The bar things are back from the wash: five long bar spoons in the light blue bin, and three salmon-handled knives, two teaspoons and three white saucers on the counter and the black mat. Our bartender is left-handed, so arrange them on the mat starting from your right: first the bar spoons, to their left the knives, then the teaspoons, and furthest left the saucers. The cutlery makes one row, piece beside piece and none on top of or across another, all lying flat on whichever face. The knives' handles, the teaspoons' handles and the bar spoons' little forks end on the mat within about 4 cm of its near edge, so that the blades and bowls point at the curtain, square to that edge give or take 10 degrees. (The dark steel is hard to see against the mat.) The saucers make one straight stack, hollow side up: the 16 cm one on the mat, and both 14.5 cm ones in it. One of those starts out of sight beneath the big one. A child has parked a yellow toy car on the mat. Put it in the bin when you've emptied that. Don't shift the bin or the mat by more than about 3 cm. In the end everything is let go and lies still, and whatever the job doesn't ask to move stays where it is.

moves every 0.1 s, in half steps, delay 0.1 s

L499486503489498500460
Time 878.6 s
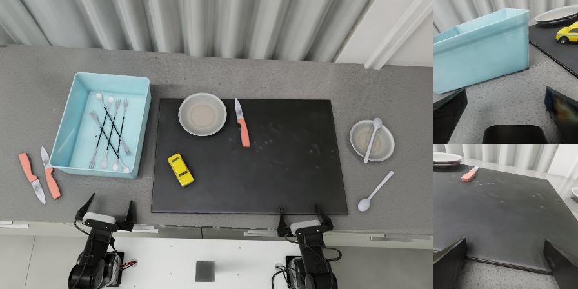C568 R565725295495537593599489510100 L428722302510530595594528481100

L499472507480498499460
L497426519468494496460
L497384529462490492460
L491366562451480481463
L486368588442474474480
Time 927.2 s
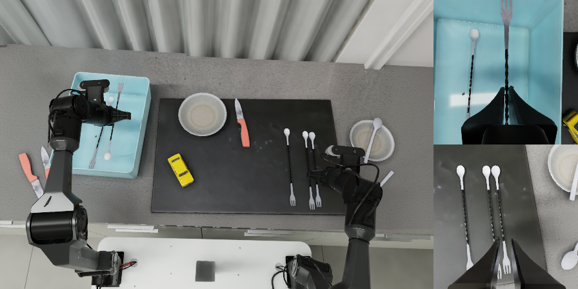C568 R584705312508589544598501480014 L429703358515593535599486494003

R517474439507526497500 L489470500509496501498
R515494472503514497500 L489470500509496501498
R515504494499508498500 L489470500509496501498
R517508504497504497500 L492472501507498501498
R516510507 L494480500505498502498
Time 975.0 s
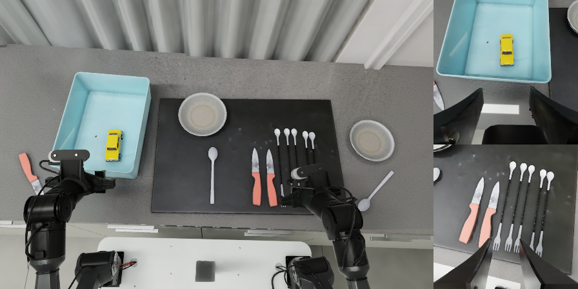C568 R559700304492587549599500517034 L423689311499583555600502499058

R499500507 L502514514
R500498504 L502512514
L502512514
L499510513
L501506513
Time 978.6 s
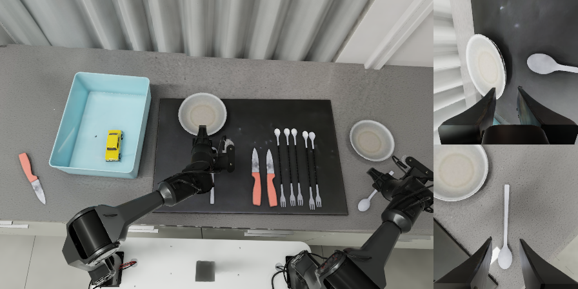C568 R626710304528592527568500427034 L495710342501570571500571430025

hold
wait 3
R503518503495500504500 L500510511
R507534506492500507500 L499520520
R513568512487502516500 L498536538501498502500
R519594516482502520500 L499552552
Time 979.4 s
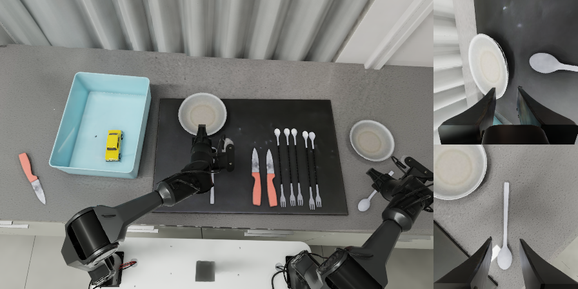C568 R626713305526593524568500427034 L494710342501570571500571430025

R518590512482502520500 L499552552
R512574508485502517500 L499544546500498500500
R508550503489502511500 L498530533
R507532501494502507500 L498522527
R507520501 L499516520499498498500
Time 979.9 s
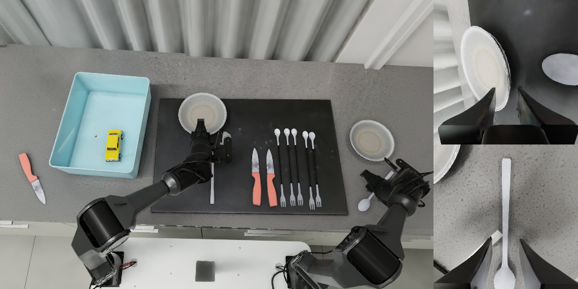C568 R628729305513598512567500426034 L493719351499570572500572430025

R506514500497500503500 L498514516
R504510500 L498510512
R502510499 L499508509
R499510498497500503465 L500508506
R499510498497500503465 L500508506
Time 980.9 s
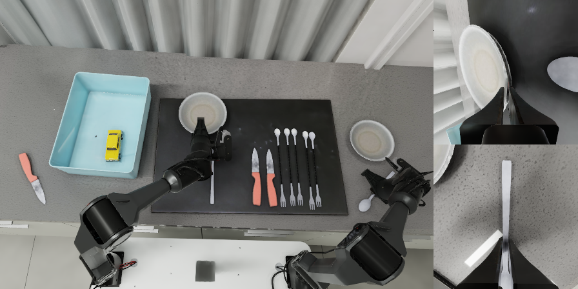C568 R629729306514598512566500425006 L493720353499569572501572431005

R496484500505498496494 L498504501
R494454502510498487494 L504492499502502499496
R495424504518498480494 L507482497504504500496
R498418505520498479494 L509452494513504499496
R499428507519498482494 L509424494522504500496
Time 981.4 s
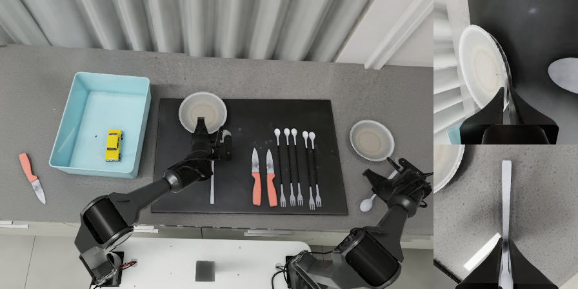C568 R629725306518597516566500425006 L494720353499569572501572431005

R499452507512498487494 L505416496523504499496
R499468507508498493494 L505414496523502497496
R499476507506498493494 L503434497516500496497
R499478507506498493494 L500448496509500496497
R499478507507498495494 L500460496507502497497
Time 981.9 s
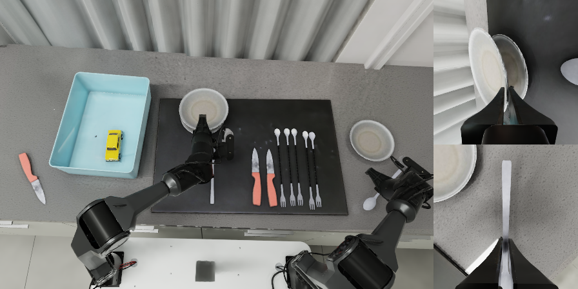C568 R629720306522595520566500425006 L494712353500562578499578438004

R499478507507498495494 L502464495507502497497
R500482506505498496494 L502464495507502497497
R500488506 L502466495506502498497
R500492506 L500472496
R501494504 L501482497
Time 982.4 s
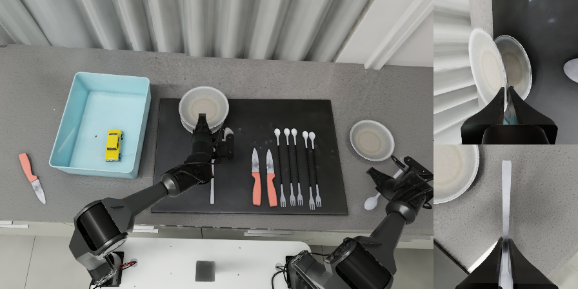C568 R629718306524595522567500426006 L495709353501561579500579439004

R501496502 L502492499
hold
hold
hold
hold
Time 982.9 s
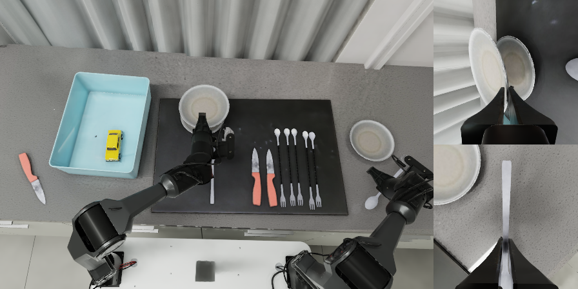C568 R629717306524594522567500426006 L495707353501560580500580440004

R502502499495486498494 L493496488499504503497
R502504499492474497494 L487494477497506503497
R506508498483440494494 L464494443494516507497
R507514495475412493494 L448500413489526511497
R510518494470390490494 L432516385487534512497
R510522492470382490494 L431530371487542512497
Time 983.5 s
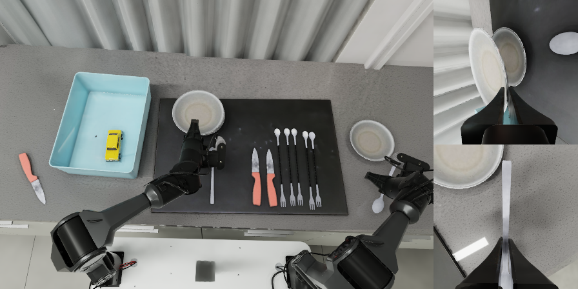C568 R630717306519595522592490463006 L485703340507562578488578439004

R510522492475378491494 L432546368490544506497
R509522490479376491494 L435556371493544503497
R508526493484378493494 L451568395496538500497
R506528493490380496494 L466576415497532497497
R500540496493410505494 L488580449496522500497
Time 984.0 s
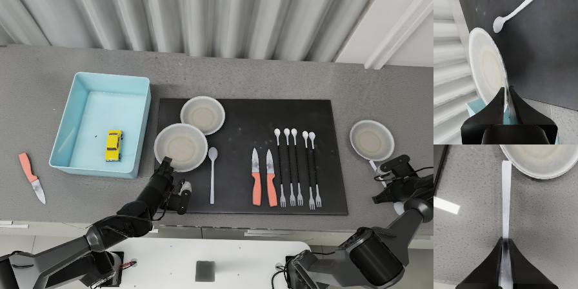C568 R634720305510597523589482541006 L470708318524563574472578443004

R495550498494440511494 L501578471494512500497
R491548499494474517494 L510568487492506501497
R490540497496492517494 L510560492490502502497
R490526497497500514494 L508554493489500504497
R490520497499502513494 L504554494488500507497
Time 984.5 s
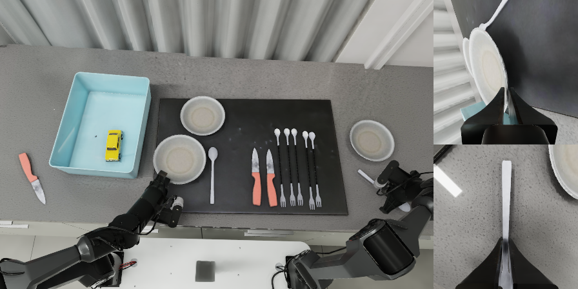C568 R636727306499598521571485569006 L469715314531560574470580448004

R488514498500502511494 L501550493489500509497
R488510498499502509494 L501546493489500509497
R488508496499502509514 L502542495488498507497
R488508496499502509514 L502542495486498508497
R488502496501502508511 L502542495486498508514
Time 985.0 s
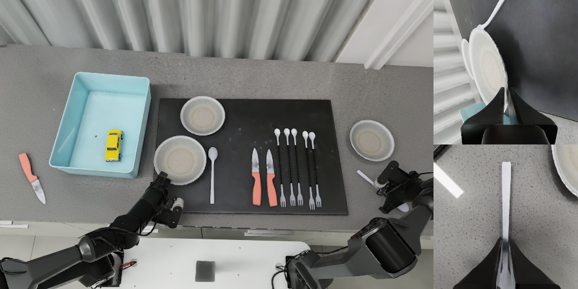C568 R636728306498598521571486569013 L469716313532560574469580448004

R488496496502502506500 L502542495488498507511
R487480494503502501500 L500534496490498506507
R486466493503500497500 L497526497493496503500
R484446492504520494500 L494508490
R478436489503540497500 L493492483
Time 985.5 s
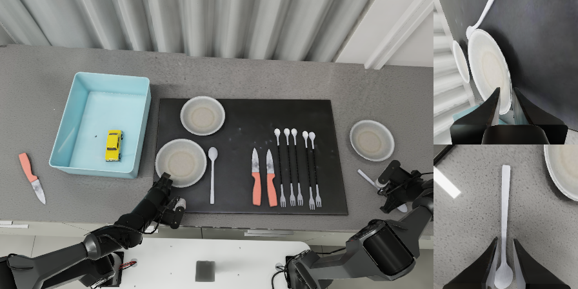C568 R636723306502597524571481568019 L469721313530564571467577444014

R475452491501576508500 L489472472499498498500
R474474493501602519500 L481454464500498496500
R475488497502618525500 L464442474490476480500
R477494496503622525500 L448440484478456468500
R477496496505624524512 L429440496464432454500
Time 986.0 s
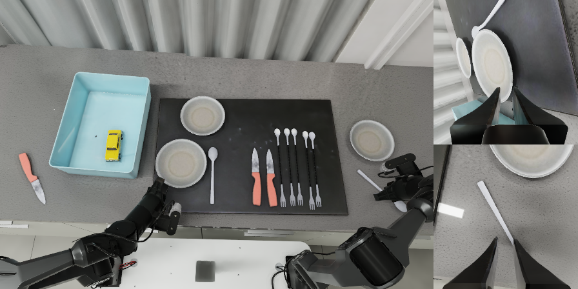C568 R633716306510597522598487517019 L466714308529565570476576439014

R479496496506624521512 L420442504459418446500
R478496494508624520506 L418444510456408440500
R478498494509624518500 L421444508457404437500
R480498493512624514500 L426444508461402436500
R480498493513624512500 L430444509465402434500
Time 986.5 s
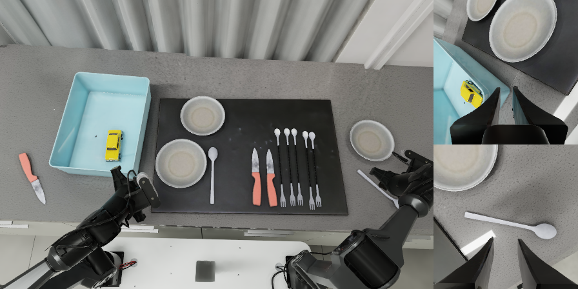C568 R629714307514597517576500435030 L449703309512577563547551428014

R482496492517624510500 L433444510472404431500
R484496493518624508500 L435446511477404432500
R486496493520622507500 L455456512486426443500
R488496492521622504500 L470464512491444456500
R490496491523616504500 L492480512496472474500
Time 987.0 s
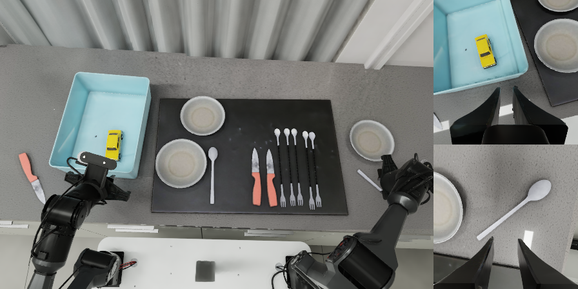C568 R625712308522597514489517402030 L432692310505584553597508477014

R492496490524614501500 L505488513500488483500
R496500489519588499500 L512494513503498490500
R497502488513564499500 L512494514503502492500
R502504488503534497500 L512494514504502494500
R504504490499514496500 L514494514504502494500
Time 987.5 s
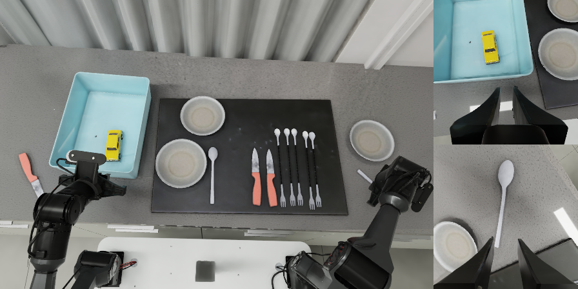C568 R623710308528595513436528428030 L431691310507585552599503483014

R506504489494504496500 L511494511505502496500
R506506489494500496500 L508494510505502496500
R506506489494500496500 L507496506
R506506489494500496500 L503498503
R505504491494500496500
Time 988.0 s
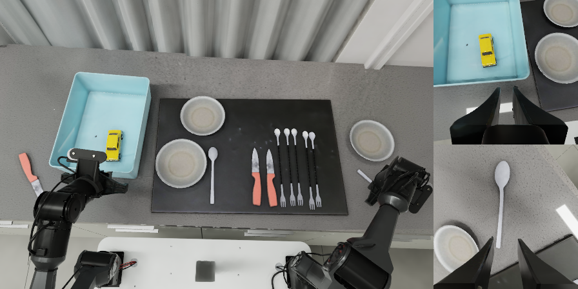C568 R623711307528595511435528429030 L432691311509584553598500483014

R505502496
hold
hold
hold
hold
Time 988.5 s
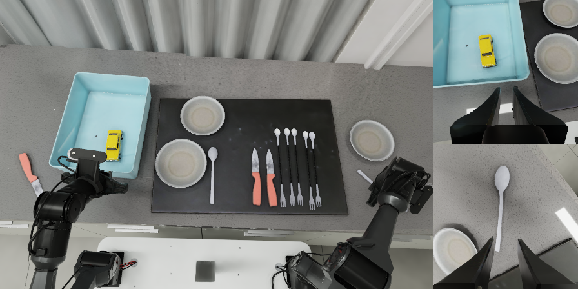C568 R624711307530595510435528429030 L432691311509584553598501482014

R513516499495502504500
R528528500491504506500
R556556501485508510500
R584574499482512514500
R575578498482508514500
R552572496484504513500
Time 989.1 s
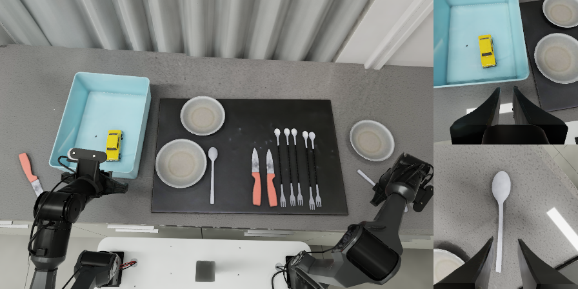C568 R633723306522598498430514430030 L432691311509584553598501482014

R529550497489502509500
R517534495491500506500
R511518496495500504500
R508520493493500505500
R508520493493502505500
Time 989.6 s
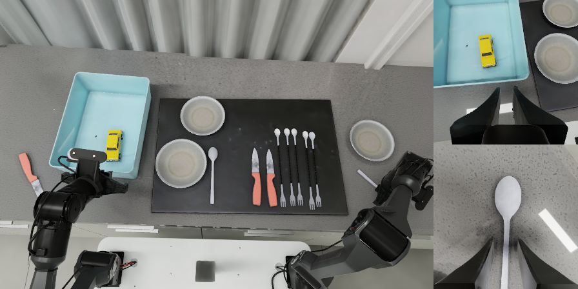C568 R636729307519598493430509430030 L432691311509584553598501482014

R505520491495502504500
R503520490495502504469
R503520490495502504469
R503518490497502503483
R501518493498502505494
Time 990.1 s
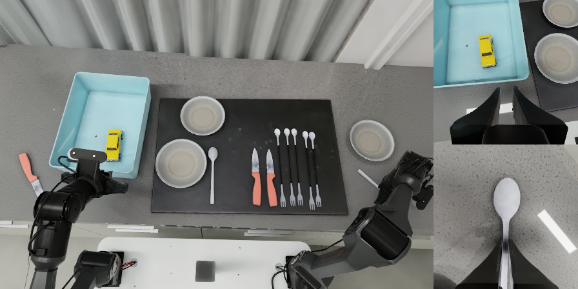C568 R637729306519598492430508429006 L432691311509584553598501482014

R501518493498502505494
R501518493498502505494
R501518493
R501516493
R501518493
R501518493
R500504494501502502494
R499490496504502499494
R497460499512502493494
R496430501520502485494
R496422501522502485494
R497432499518504486494
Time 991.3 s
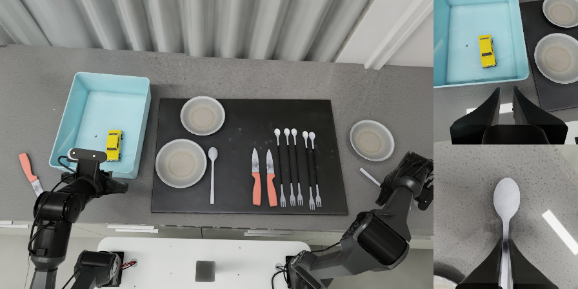C568 R637722307524597499431516430006 L432691311509584553598501482014

R497460499512502493494
R497478499507502497494
R497488499
R499490498
R500490500
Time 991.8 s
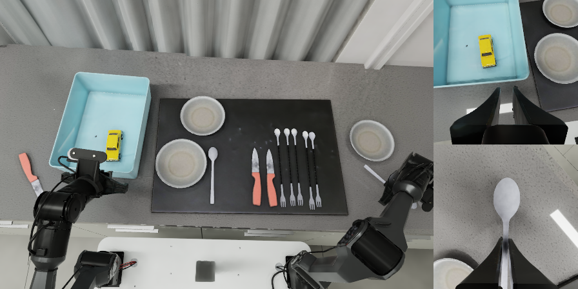C568 R637718307527596502431521431006 L432691311509584553598501482014

R500490500
R500492500
R502494499
R502496499
hold
hold
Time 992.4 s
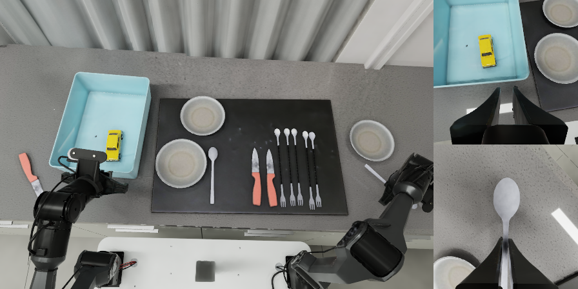C568 R637717307527596503430522432006 L432691311509584553598501482014

hold
R484498502500494500494 L483500505501492502532
R467498505498486501494 L464502508499484503532
R425500511494464500494 L419506518495464504518
R386504518490446502494 L383510526491448506500
R354504522490426502494 L354512533487440505500
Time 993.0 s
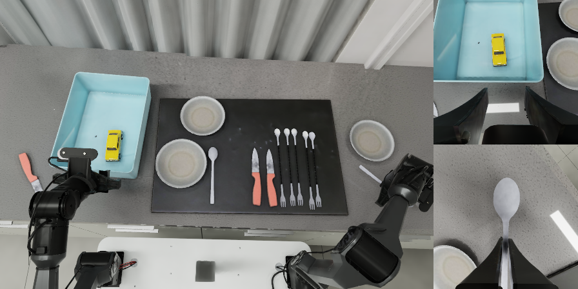C568 R627716308527596506442521422006 L421692313498585552600502500045

R339504522489416500494 L340508536484438504500
R330506521489406500494 L330510538484444502500
R330508521488402498494 L330512538483450500500
R329510519488398496494 L331526536482458499500
R329512519488396496494 L336534532481464497500
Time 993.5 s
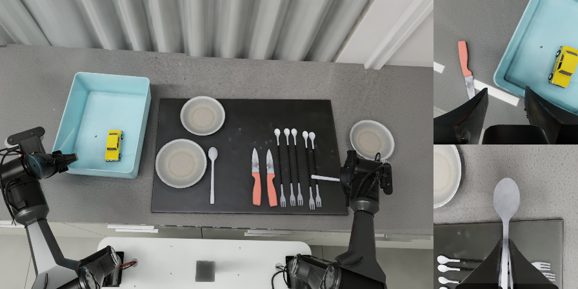C568 R593714313521596519503519402006 L387697322481592535592504540045

R328516518487396494494 L351550526481472495500
R330518517487396494494 L366558522481480495500
R330522517488398492494 L404544513486488497500
R330524517488400492494 L435524505491492499500
R328524524490404491494 L469498497
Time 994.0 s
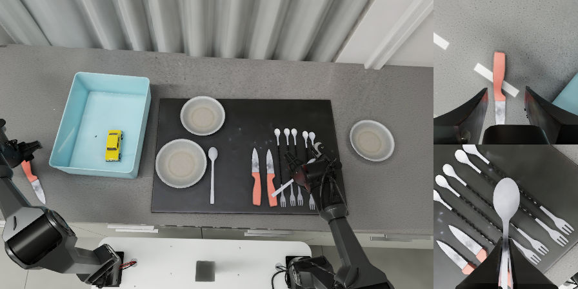C568 R562715316509596525565513425006 L362711328483596520585505552045

R326522527493408492494 L489482494
R327522526495416493494 L501474491
R329522526498422494494 L503472490
R349526520498434494494 L504476490
R369528516498446494494 L504482490
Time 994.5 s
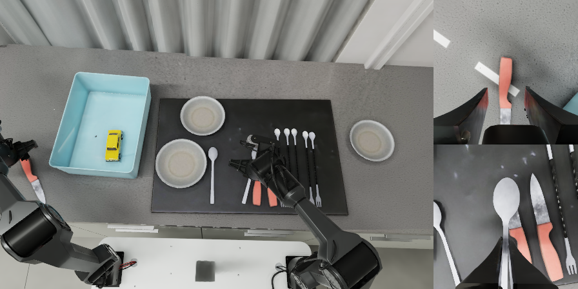C568 R525718321498597524598507481006 L359712329482596519584505553045

R411540508493466494494 L504488494
R445548503491480493494 L503494497
R471546497489490494494
R481538497491496495494
R486526497495498498494
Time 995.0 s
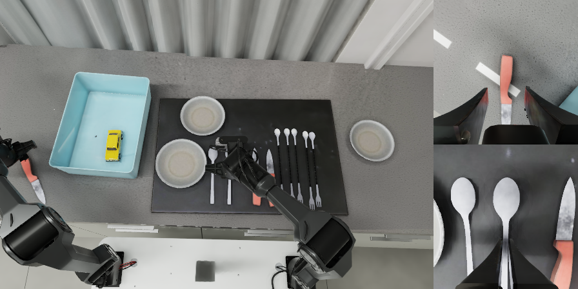C568 R515726322500598518600501496006 L360710328481596519584506553045

R488518496496500500494
R488512496
R490508496
R490506496498500501514
R490506496498500501514
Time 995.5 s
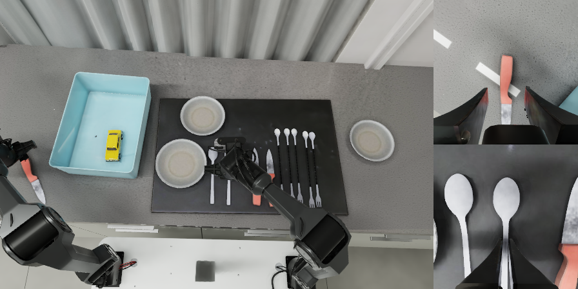C568 R515728322501599517600500496007 L360710328481596519584506553045

R490506496498500501511
R490506496
R491506495
R494504496
R497504497
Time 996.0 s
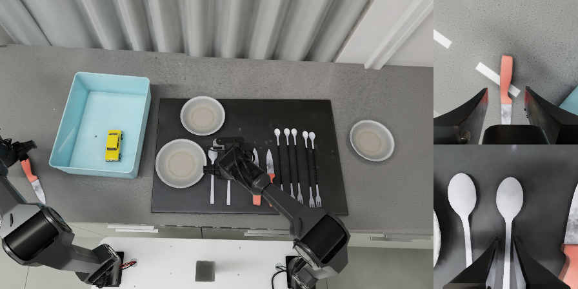C568 R514728322500599517600500497019 L360710328481596519584506553045

R497498497
R499492498501500502500
R500478500506500504500
R503464501509500507500
R505438513513502516500
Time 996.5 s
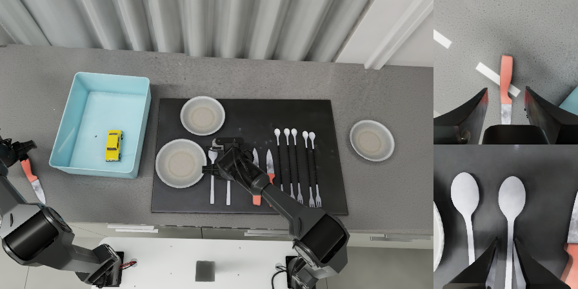C568 R513727322499599517600501497019 L360710328481596519584506553045

R509418522518506523500
R513430559509518537500
R517448595499528550500
R520464630494532565500
R517474649494534576500
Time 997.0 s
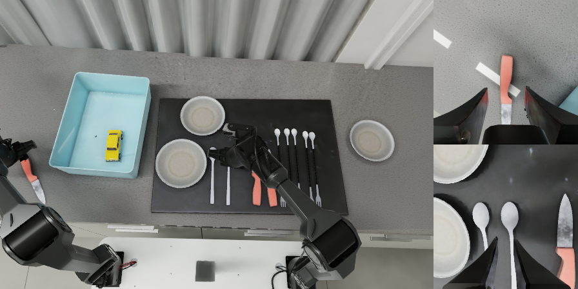C568 R514717331480596520596523485019 L360710328481596519584506553045

R514476641499528572505
R510470627505524565505
R504468591509518548500
R502466564512512536500
R500464537512508523500
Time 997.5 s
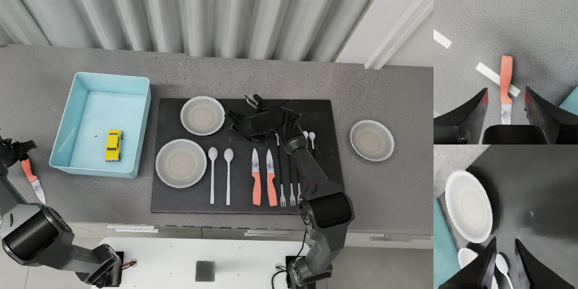C568 R517718356447582523574558465023 L360710328481596519584506553045

R498464522510504515500
R499464513508504510500
R500466511508504510500
R499468509508504510500
R499468509507504508500
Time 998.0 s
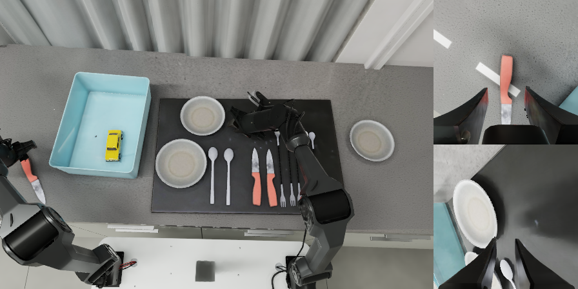C568 R517718358445580525572560465023 L360710328481596519584506553045

R500472506507502506500
R501476504506500504500
R501480502
R500488500
R500496500
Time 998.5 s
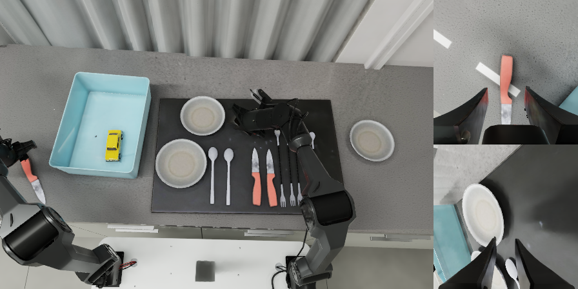C568 R517714359443577528569564466023 L360710328481596519584506553045

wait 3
R487516505 L497516503497500497500
R474530510498500501500 L492532507495500493500
R459546516 L484562515488498487500
R449560518496498501500 L478586520485498484500
R453554512 L481584516485498484500
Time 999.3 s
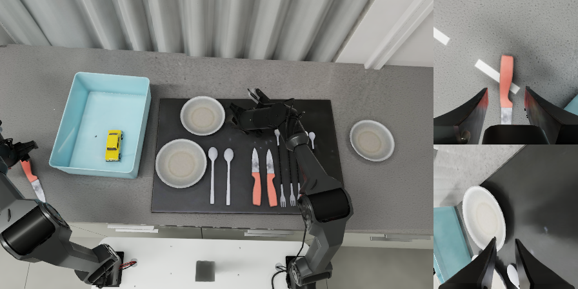C568 R513719362442577528569564466023 L358718329486598514585504553045

R463540509 L487570510487498488500
R474526504 L493546505490498491500
R479516502498498501500 L494532502493498494500
R485512500 L497520499496498495500
R488508498 L497514499
